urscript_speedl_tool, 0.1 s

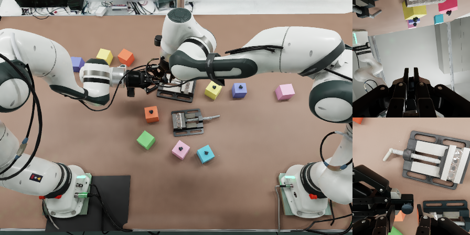R -56 823 494, -17 98 -3, 98 17 3, 38. L -61 849 502, 99 17 1, 2 -17 98, 11. Camera 1035, -1 93 36, 100 1 0

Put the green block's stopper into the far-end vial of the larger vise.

speedl(in_tool([-0.004, -0.002, 0.001, -0.04, -0.02, -0.01]), a=5) # right
rq_move(144) # right
speedl(in_tool([-0.005, 0.019, -0.002, -0.09, -0.01, -0.04]), a=5) # left
rq_move(226) # left
